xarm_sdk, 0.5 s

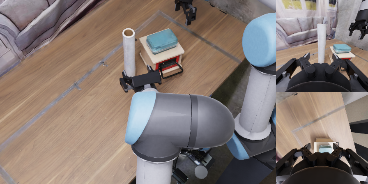R 556 -400 221, -1 0 -100, -91 41 1, 85. L 525 -79 204, 81 -51 -30, -53 -85 0, 85. Camera 51 446 1183, 35 -40 -85, -75 -66 0
right.set_servo_cartesian([556.0, -399.9, 220.9, 179.7, -0.1, -114.3])
right.set_gripper_position(847)
left.set_servo_cartesian([524.8, -78.6, 203.5, -179.1, -72.4, -33.1])
left.set_gripper_position(848)

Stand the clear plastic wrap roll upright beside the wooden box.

right.set_servo_cartesian([556.2, -400.0, 220.9, 179.7, -0.1, -114.3])
right.set_gripper_position(850)
left.set_servo_cartesian([512.2, -70.9, 215.7, -179.8, -72.7, -32.4])
left.set_gripper_position(850)
